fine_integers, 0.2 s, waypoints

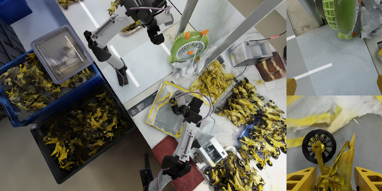R 318 61 64, -9 47 -88, 99 16 -1, 43. L 268 447 320, 49 2 -87, 2 -100 -1, 94. Camera 71 20 955, 5 18 -98, 97 -26 0
31827,6098,6381,-17621,-20696,-4337,4276,26823,44746,31984,-30225,-196,-7852,9400

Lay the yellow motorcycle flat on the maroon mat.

30090,2349,7346,-17615,-20671,-4542,3278,26827,44747,31991,-30224,-195,-7858,9400
